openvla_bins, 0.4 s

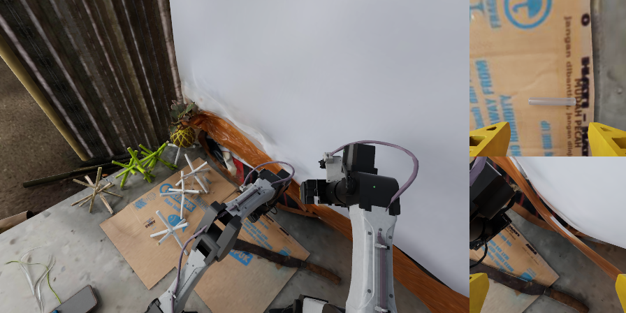R 258 106 661, -1 18 98, 100 0 1, 94. L 90 222 916, -15 55 82, 75 -47 45, 57. Camera 887, 3 -64 -77

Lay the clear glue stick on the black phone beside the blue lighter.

128 128 128 128 128 128 255 126 132 139 131 129 128 144
